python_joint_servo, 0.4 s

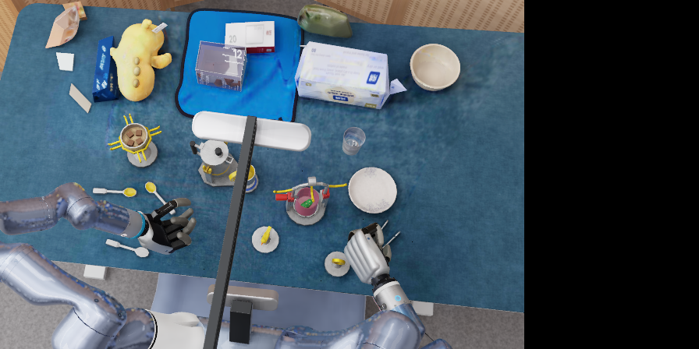R joints -29 -95 43 -99 12 -32 132, 279 -270 70, 44 -32 -84, 60 80 0, 41, tips -17 95 123, -32 132 138, -27 82 75, -44 82 67, -61 88 57. L joints -36 -57 -27 -114 79 -23 203, 303 157 108, 92 -32 -23, -26 -4 -97, 27, tips 32 94 114, 58 123 134, 54 83 87, 90 89 99, 80 91 59. Camera -82 -48 1505, 32 3 -95, 11 -99 0
right.servo_j([-0.500, -1.653, 0.742, -1.732, 0.211, -0.551, 2.297])
right.gripper.move(0.041)
right.move_thumb(-0.017, 0.095, 0.123)
right.move_index(-0.032, 0.132, 0.138)
right.move_middle(-0.027, 0.082, 0.075)
right.move_ring(-0.044, 0.082, 0.067)
right.move_little(-0.061, 0.088, 0.057)
left.servo_j([-0.635, -1.002, -0.468, -1.986, 1.383, -0.403, 3.546])
left.gripper.move(0.027)
left.move_thumb(0.032, 0.094, 0.114)
left.move_index(0.058, 0.123, 0.134)
left.move_middle(0.054, 0.083, 0.087)
left.move_ring(0.090, 0.089, 0.099)
left.move_little(0.080, 0.091, 0.059)

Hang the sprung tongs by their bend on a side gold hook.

right.servo_j([-0.493, -1.681, 0.740, -1.685, 0.221, -0.558, 2.306])
right.gripper.move(0.047)
right.move_thumb(-0.017, 0.096, 0.122)
left.servo_j([-0.601, -0.995, -0.494, -1.975, 1.338, -0.420, 3.613])
left.gripper.move(0.034)
left.move_thumb(0.031, 0.094, 0.113)
